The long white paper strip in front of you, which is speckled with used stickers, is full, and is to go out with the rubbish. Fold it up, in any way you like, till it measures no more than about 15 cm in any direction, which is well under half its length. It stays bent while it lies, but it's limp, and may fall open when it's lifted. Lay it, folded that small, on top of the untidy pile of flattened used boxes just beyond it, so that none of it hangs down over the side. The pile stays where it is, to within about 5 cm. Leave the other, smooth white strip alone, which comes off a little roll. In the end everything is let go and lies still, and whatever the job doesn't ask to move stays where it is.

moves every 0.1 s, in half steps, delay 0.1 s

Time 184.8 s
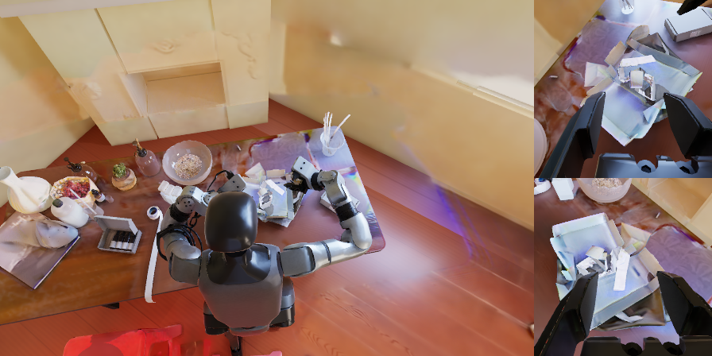C561 R521732378432562539547496588054e565708317 L487732365560558556560514422056e431726332

hold
hold
hold
hold
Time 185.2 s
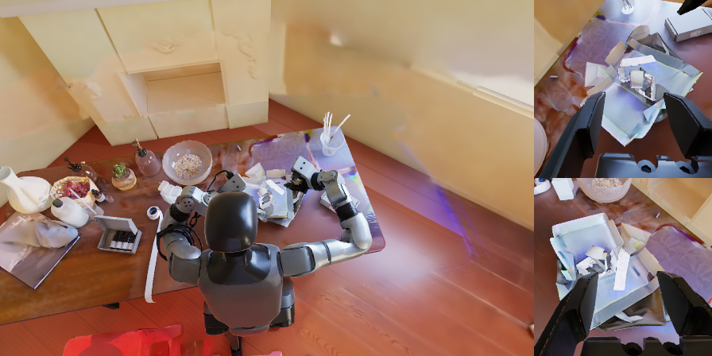C561 R521732378432562539547496588054e565708317 L487732365559558556561514422056e431726332

hold
hold
hold
hold
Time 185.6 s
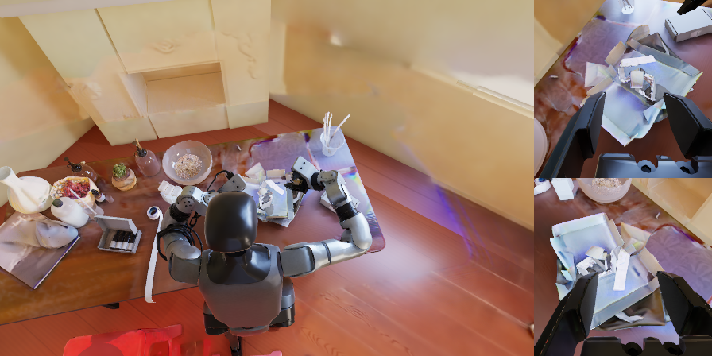C561 R521732378432562539547496588054e565708317 L487732365559558556561514422056e431726332

hold
hold
hold
hold
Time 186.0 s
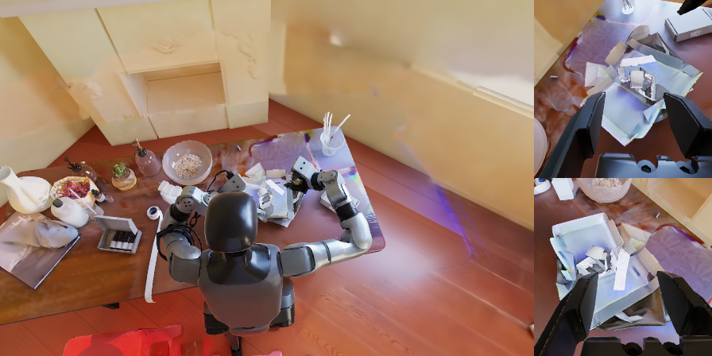C561 R521732378432562539547496588054e565708317 L487732365559558556561514422056e431726332

done
